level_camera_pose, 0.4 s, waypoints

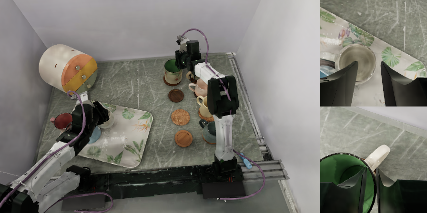R 87 797 755, -40 51 76, 90 4 44, 15. L -291 766 418, -2 46 89, 95 -27 17, 38. Camera 909, -2 87 50, 100 2 0
R522699439460551576590504544015 L427692354498546589595473517038

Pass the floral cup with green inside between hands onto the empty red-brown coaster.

R522697439460549577590504544000
